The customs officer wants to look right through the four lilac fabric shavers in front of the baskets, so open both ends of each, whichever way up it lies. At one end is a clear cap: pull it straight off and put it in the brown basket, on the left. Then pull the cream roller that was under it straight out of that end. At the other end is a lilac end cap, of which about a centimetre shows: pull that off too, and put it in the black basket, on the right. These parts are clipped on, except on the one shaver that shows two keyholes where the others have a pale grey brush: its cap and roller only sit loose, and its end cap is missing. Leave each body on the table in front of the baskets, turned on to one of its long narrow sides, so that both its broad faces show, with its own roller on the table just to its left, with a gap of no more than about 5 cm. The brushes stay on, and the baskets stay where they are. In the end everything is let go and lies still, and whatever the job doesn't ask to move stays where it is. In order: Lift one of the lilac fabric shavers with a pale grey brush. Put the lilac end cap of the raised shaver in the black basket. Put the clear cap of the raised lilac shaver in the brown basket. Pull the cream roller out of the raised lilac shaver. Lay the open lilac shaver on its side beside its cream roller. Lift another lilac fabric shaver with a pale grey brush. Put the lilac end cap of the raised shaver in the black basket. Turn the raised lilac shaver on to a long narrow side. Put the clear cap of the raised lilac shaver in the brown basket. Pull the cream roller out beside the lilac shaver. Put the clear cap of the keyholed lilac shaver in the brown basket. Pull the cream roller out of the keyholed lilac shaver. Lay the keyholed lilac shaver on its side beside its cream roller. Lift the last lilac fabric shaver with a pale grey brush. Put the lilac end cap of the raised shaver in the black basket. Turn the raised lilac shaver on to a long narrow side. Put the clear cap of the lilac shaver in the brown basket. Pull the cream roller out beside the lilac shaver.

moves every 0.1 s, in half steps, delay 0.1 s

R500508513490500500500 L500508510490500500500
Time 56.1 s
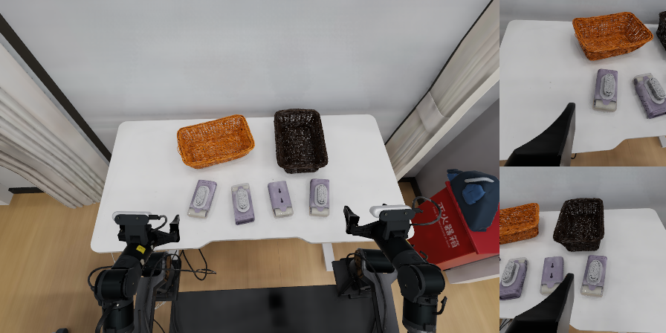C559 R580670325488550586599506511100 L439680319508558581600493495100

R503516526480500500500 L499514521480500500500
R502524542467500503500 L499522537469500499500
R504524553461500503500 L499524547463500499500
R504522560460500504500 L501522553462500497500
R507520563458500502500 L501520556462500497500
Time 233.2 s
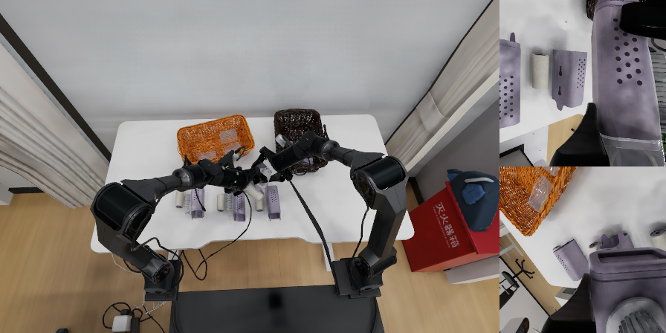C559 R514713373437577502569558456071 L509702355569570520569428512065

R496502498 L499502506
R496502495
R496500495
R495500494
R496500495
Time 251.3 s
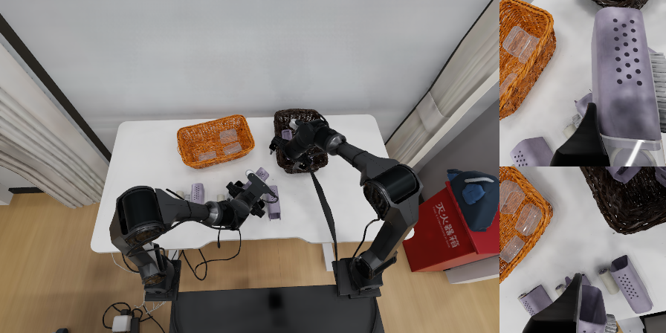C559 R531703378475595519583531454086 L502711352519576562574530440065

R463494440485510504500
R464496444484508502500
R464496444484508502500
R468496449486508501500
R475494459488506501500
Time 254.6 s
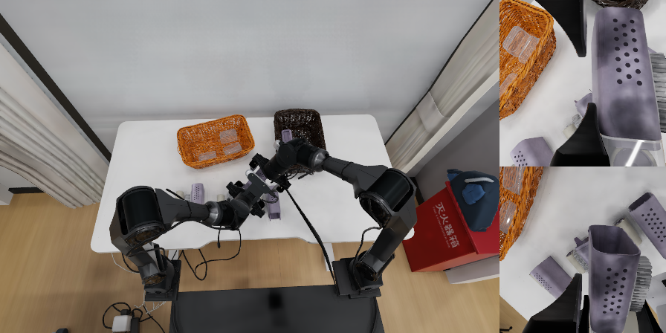C559 R515707362468594511574532441086 L502711352519576562574530440065

R488532504
R491528505
R491528505
R491528505
R491528505
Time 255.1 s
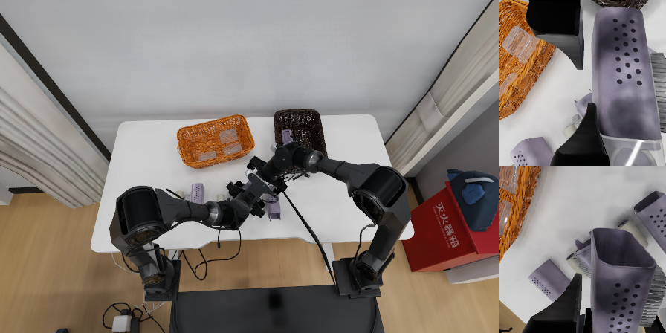C559 R513712363468594511574532441086 L502711352519576562574530440065

R492528503
R495522504
R497516502
R497512502
R497512502501498502460
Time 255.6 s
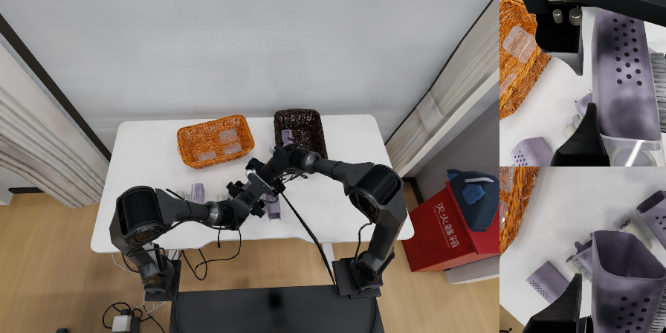C559 R512715363468594511574532441086 L502711352519576562574530440065

R497510502501498502460
R500510503501498502460
R500510503501500502460
R501508502500500500460 L504500499
R501506502502498499460 L504500499
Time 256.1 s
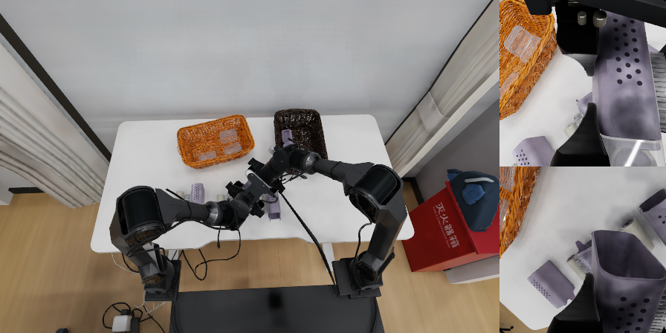C559 R512715363467594511574533441066 L501711352518577562574531440065

R501506502 L504498499
R501504502 L504498499
R501504502 L504498499
R501504502 L504498499
R501504502 L504498499
L504498499
L504496499
L504496499
L504496499
L503496500
L503498500
L504498499
L503498500
L503496500500500500521
L503496500500500500521
L503498500500500500517
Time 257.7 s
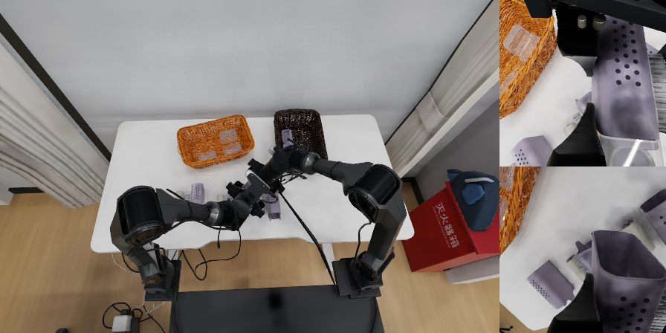C559 R512718363468594512575533443066 L504709352520576562575528441083

R498486497 L487514500499500508500
R496478498498504504490 L483520498499500511500
R496480498498504504490 L484518500497500510500
R496482498 L484516500499500508500
R494486499 L481490482501500507500
